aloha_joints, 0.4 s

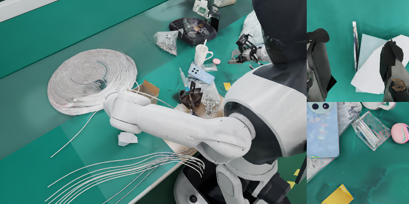R joints -119 -60 123 -134 -47 -15 50, 363 -356 204, 81 19 -56, 26 -96 5, 120. L joints -20 -53 64 -76 50 -39 11, 423 312 63, -5 -24 -97, -98 19 0, 44. Camera -81 568 1106, 44 -34 -83, -62 -78 0
[-0.347, -0.921, 1.110, -1.327, 0.864, -0.678, 0.188, 0.37, -2.078, -1.044, 2.141, -2.334, -0.814, -0.257, 0.866, 1.00]

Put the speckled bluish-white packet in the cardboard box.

[-0.358, -0.895, 1.111, -1.352, 0.742, -0.662, 0.095, 0.56, -2.078, -1.044, 2.141, -2.334, -0.814, -0.257, 0.866, 1.00]
